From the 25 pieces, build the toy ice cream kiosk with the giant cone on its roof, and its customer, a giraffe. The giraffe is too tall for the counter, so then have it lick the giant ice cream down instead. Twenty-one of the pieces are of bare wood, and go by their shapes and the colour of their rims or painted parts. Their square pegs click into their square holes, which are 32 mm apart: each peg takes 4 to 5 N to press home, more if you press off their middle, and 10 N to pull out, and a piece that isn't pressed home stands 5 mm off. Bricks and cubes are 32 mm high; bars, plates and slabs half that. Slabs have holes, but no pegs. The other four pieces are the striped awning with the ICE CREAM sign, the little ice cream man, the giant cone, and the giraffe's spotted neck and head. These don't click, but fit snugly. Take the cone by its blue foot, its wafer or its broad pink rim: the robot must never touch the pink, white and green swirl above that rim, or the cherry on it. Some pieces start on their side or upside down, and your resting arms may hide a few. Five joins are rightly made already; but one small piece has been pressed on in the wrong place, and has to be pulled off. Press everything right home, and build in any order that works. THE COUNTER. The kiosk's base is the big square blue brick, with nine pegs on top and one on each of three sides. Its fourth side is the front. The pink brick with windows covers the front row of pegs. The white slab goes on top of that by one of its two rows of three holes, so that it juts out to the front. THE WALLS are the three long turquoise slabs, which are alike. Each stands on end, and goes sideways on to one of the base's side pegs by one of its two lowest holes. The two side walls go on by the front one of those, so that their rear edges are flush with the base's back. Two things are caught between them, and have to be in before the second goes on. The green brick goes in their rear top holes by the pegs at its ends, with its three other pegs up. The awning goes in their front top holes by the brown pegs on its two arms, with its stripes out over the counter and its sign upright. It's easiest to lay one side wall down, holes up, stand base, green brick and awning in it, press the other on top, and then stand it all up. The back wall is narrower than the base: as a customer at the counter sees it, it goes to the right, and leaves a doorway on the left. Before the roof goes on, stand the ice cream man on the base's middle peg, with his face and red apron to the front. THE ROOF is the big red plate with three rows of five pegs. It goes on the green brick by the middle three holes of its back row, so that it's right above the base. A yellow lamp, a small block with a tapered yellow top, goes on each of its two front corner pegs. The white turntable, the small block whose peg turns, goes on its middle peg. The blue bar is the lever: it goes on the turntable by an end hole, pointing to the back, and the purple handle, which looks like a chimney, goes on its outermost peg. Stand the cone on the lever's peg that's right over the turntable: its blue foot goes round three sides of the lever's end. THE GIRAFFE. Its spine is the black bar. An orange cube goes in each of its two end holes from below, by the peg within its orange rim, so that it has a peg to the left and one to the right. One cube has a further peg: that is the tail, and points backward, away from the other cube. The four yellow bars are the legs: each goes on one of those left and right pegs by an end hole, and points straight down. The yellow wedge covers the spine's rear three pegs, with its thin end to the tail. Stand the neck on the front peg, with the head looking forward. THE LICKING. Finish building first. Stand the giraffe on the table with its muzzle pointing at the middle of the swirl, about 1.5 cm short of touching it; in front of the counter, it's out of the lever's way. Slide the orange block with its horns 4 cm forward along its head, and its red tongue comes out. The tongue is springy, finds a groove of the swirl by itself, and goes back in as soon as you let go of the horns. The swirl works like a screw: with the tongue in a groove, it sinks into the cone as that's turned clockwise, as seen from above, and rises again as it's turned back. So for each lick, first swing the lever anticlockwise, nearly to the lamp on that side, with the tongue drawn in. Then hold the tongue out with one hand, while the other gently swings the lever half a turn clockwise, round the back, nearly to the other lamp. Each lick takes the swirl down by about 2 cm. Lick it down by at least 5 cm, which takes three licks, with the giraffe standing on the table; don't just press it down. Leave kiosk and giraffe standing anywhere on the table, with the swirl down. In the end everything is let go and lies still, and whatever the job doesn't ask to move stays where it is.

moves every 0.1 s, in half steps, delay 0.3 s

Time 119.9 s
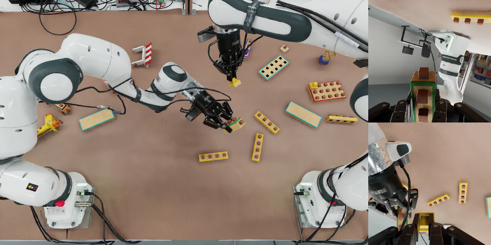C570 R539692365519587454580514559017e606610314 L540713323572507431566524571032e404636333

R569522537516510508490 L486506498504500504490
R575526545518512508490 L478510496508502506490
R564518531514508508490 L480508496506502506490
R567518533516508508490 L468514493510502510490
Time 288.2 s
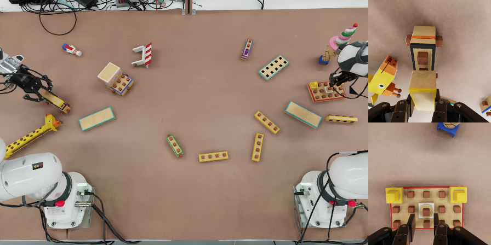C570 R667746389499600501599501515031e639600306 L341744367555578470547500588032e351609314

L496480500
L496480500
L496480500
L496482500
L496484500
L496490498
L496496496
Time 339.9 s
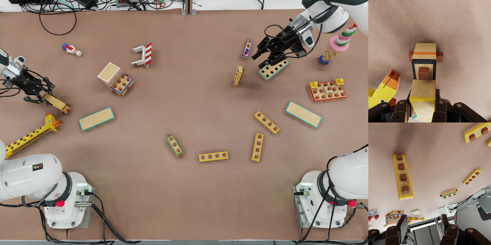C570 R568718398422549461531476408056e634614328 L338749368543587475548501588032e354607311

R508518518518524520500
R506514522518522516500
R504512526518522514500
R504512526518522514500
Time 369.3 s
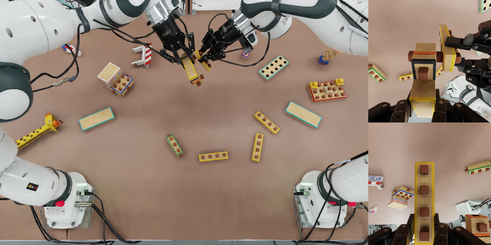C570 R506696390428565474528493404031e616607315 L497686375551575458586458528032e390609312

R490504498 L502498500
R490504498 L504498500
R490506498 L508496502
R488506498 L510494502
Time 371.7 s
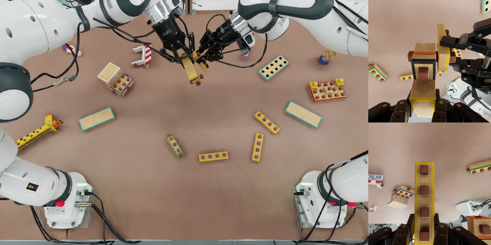C570 R504696390428565475528494404031e615607315 L497685375549576458587460528032e390609312

R476518490 L540486511500500492490
R478518490 L540486511500500490490
R478516490 L540486511500500490490
R478516490 L540486511502500490490
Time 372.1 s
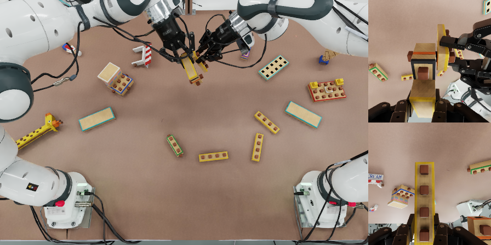C570 R503696390428565475528494404031e615608315 L497685375548577458587461529032e390609312

R478516490 L540486511502500490490
R478516490 L540486511502500490490
R480516490 L540486511502500490490
R480514490 L540486511502500490490
R474518488 L546484513502500490490
R468520485498496498490 L552482515502500490490
R464522485496496498490 L556478517500500490490
R462522483496494498490 L558478517500500490490
R464520483496496502490 L558480517500500488490
R466518481496498506490 L558482515502500486490
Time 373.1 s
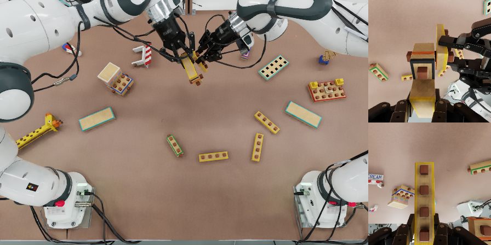C570 R503697390428565475528494404031e614608316 L497685375547577458588462529032e391609312

R468516481498502504490 L558480513502500486490
R470514482500506504490 L558478513502500486490
R472512480502508500490 L560478513502500486490
R474512478504508494490 L560478511500500484490
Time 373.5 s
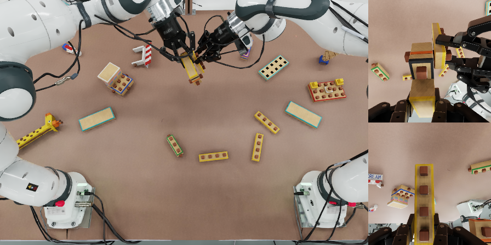C570 R502698390427563475528494404031e614609317 L497685375546578457588463528032e391610313

R476510476502504490490 L562476509500500484490
R478506476500500486490 L564474507500500484490
R480506474498496486490 L564474507500500484490
R478506476496492488490 L564474507500500484490
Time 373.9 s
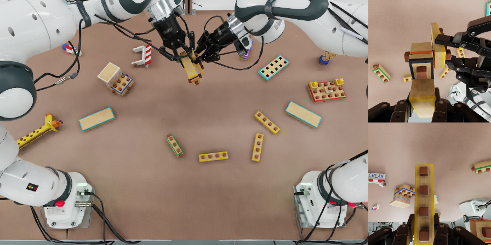C570 R501699391426564477526496404031e614609317 L496686376546578458589464528032e391610313

R478506476492490496490 L564474509500500484490
R478508476490490500490 L562476509500500484490
R476510480492496502490 L560480511500498484490
R474512480494500504490 L558482511500498484490
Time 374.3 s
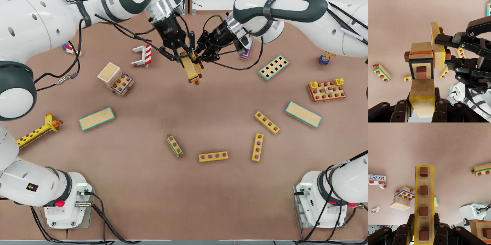C570 R501698391429566477528496404032e614608317 L497685376545578457589463528032e391610313

R476512480 L556482511500500484490
R476510480496502500490 L558480511500500484490
R476510480 L558480511500500484490
R476510480 L558480511502500484490
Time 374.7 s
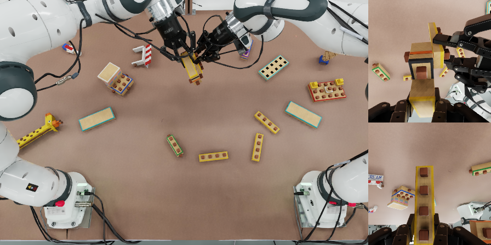C570 R501698391428565475528495404032e614609317 L497685376545578457589464528032e391610313

R476510480 L558480511502500484490
R476510480 L558480511502500484490
R476510480 L558480511502500484490
R476510480 L558480511502500484490
R476510480 L558480511502500484490
R476510480 L558480511502500484490
R484506486 L544484509500500486490
R490504490498502500490 L532490507500500490490
R492502492 L526492504500500492490
R496500494 L518494502500500492490
R500500496 L512496502500500494490
R502498498 L506498500
R506498500500500500490 L502500500500500498490
R508496502 L496502498
R512494504 L490504498
R512494504 L488506498500500500490
R512496504 L490506496
R512496502 L490506496
R512496502 L490506496
R512496502 L490506496
R512496502 L490506496
R512496502 L490506496
R512496502 L490506496
R512496502 L490506496
R512496502 L490504496
R512496504 L490504496
R512496504 L490506498
R512496504 L490506498
R512498504 L490506498
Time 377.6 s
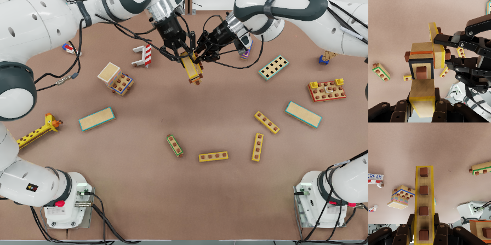C570 R501698391428565475529495404032e614609317 L497685375545578458589464528032e391610313

R512498504 L490506498
R508498502 L494504498
R504498502 L498502500
R504498502500500500519
R504498502500500500519
R504498502500500500519
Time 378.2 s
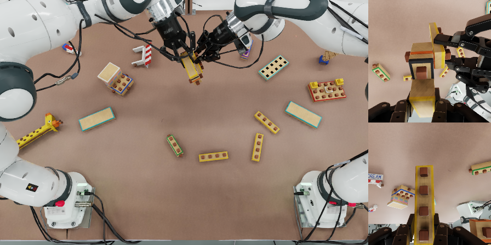C570 R502698391428565475529495404031e614609317 L497685375546578458589463528032e391610313

R504498502500500500513
R498498494
R494498490
R494498490
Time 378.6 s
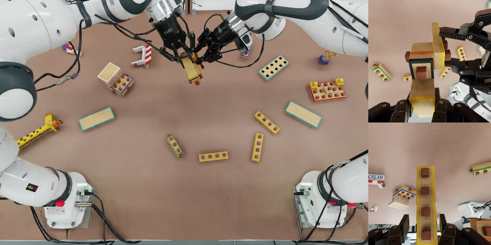C570 R503698392428565476528495404050e614609317 L496686375545578458589464528032e391610313

R494498492
R494498492
R494498492
R494498492
R496496494
R500494496
R506488498
R514484500
R528472504
R540464507
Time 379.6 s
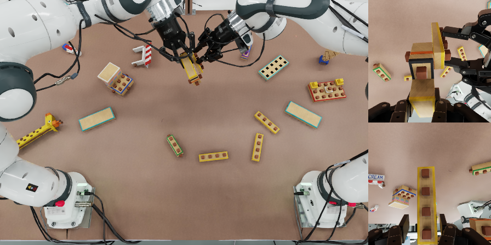C570 R503697392428565475528495404050e614609317 L496686375545578457589464528032e391610313

R550444499502500498506
R554430489502498498506
R542446483502498498506
R542448473508486498500
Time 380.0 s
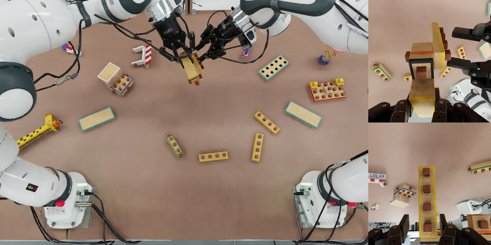C570 R507693394427564475529494404050e616607315 L496685375545578457589464528032e391610313

R547454463514472498500
R553452457518462500500
R559448457522456498500
R555444459524454498500
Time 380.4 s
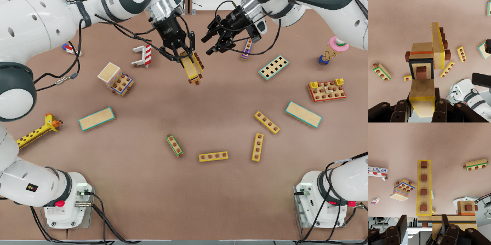C570 R512682392427563472535498406056e619604311 L496685375545578457589464528032e391610313

R549444461524454498500
R541450461524454498500
R535456463526454500500
R531462462526454500500
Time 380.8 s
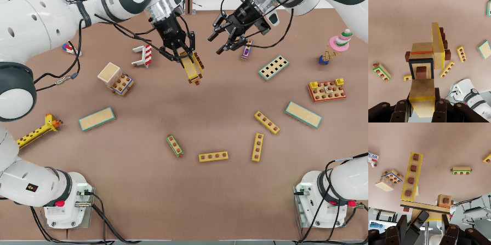C570 R519672385433564462555509417056e621602308 L496685375545578457589464528032e391610313

R527466464526452500500
R525468464526452498500
R519470464526452498500
R513472464526454498500
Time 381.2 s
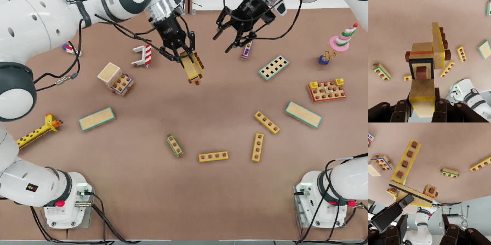C570 R523664379441566455573520434056e621601306 L496685375545578457589464528032e391610313

R511474464526454498500
R507478464526454498500
R505482464526452498500
R501484464526452498500
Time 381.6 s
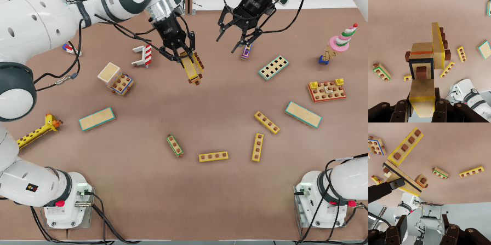C570 R525658373450570449585529457056e621601306 L496685375545578457589464528032e391610313

R499488464526452500500
R495492466526452500500
R493496468526452500500
R489500468528454500500
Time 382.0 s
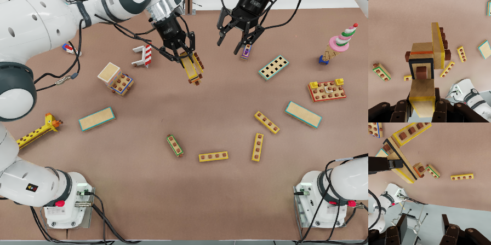C570 R526654366461575446592535483056e619601305 L496685375545578457589464528032e391610313

R484504470528454500500
R480510470528452500500
R479514468526452500500
R475518468526452500500
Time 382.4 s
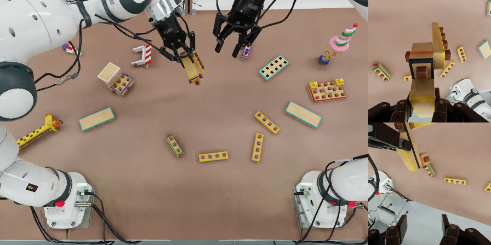C570 R524652360471580447592539509056e618601304 L496685376545578457589464528032e391610313

R472524470526454500500
R468530469528454500500
R464536471528454502500
R456546471528454502500
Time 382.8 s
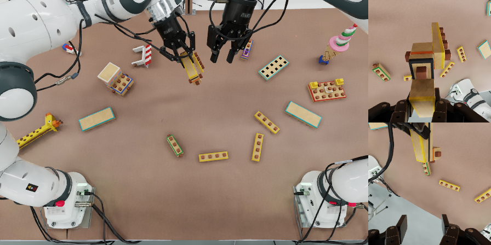C570 R520653353482585451585539536056e615601302 L496685376545578457589464528032e391610313

R454556469528452504500
R453568467528452504500
R451576465528452504500
R455584463528456504500
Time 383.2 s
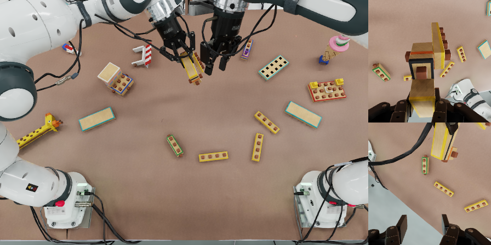C570 R515657346491590457572536560056e613601300 L496685376545578457589464528032e391610313

R457588463528456504500
R468572473524466502500
R476572474522470502500
R478574472524470502500
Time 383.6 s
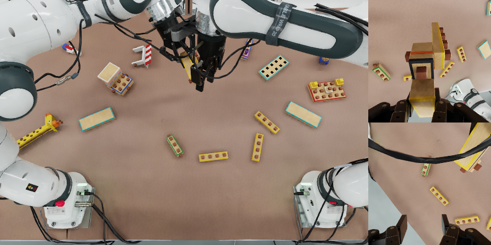C570 R508667339496594465554531578056e611601298 L496685376545578457589464528032e391610313

R482574474524470502500
R487580468524470502500
R491584464524470502500
R493586464524470504500
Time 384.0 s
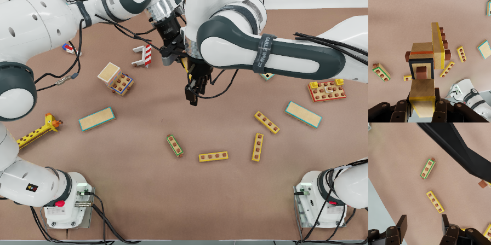C570 R503677333499596471540527588056e609601296 L496685376545578457589464528032e391610313

R498562476520478502500
R504562478520478502500
R506566478522478504500
R504578474522476504500
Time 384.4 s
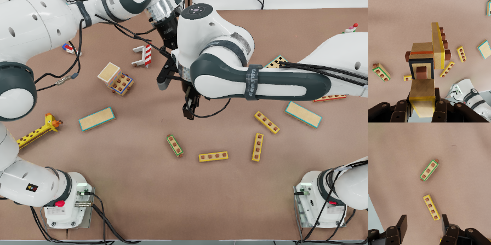C570 R501689327501597477527522594056e608601295 L496685376545578457589464528032e391610313

R506560478520482502500
R508564476520482502500
R508566478520480504500
R510578474520478504500
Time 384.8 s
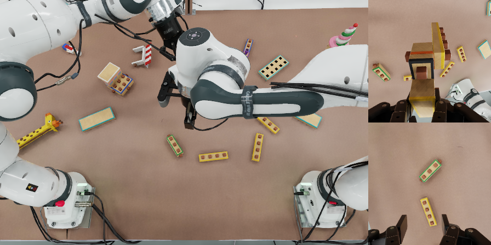C570 R501700322502598482517518597056e608600293 L496685376545578457589464528032e391610313

R510558480518482502500
R510562478516482502500
R508566478518480504500
R506580474518478506500
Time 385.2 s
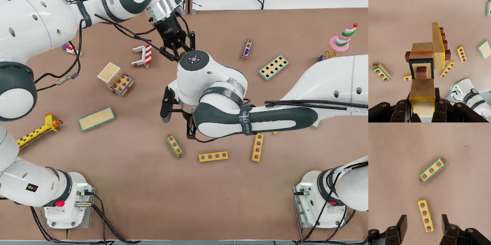C570 R502710318502599486509513599056e608600292 L496685375545578457589464528032e391610313

R504564478514482504500
R504568476514480504500
R502574476514478504500
R500586474514476506500
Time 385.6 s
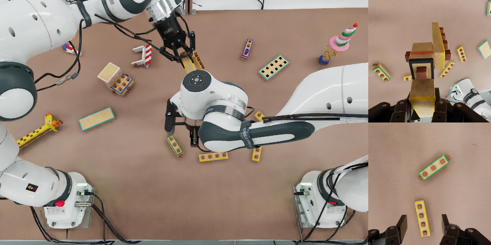C570 R504720315502600492501508600056e607600292 L496685375545578457589464528032e391610313

R498570476510482506500
R500574474508486504500
R502578476508490504500
R502582474508492504500
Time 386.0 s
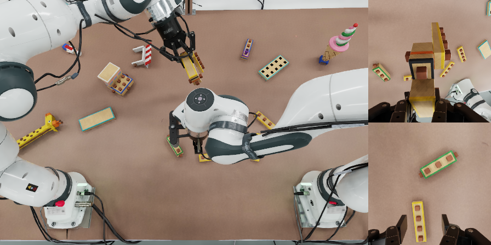C570 R506730312502600497492504600056e605601293 L496685375545578457589464528032e391610313

R498570474506496504500
R498562474
R498552478
R498546482
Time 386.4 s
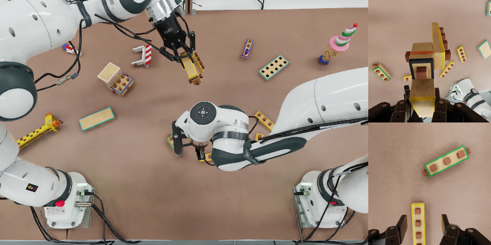C570 R508740309502600498487502599056e602603296 L496685375545578457589464528032e391610313

R498542482
R502532482
R504524482
R506518484
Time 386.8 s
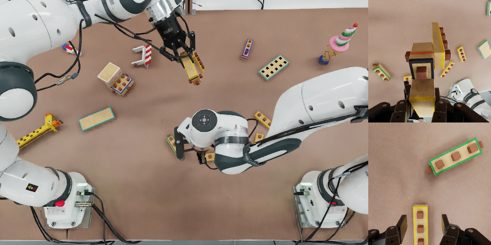C570 R510747308502600498487502599056e600605299 L496685375545578457589464528032e391610313

R508514486504500504500
R504512488504500504500
R506510488504500504500
R506510488506500504500
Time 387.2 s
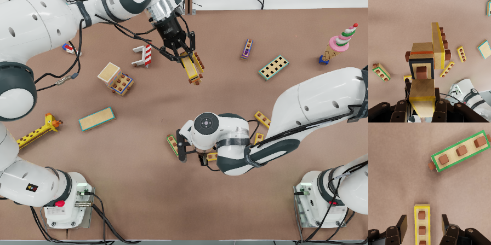C570 R512750307502600498487502599056e599606299 L496685375545578457589464528032e391610313

R504508490506500504500
R500504490506500506500
R496502492506500506500
R496500492506500504500
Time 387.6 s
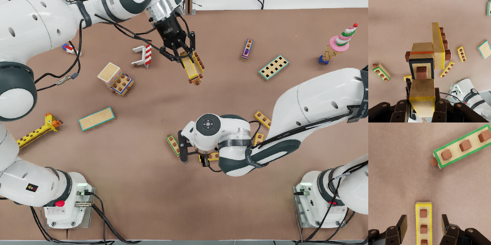C570 R513751306502600498487503599056e599606299 L496685375545578457589464528032e391610313

R496500492506500504500
R496500492506500504500
R496500492506500504500
R496500492506500504500
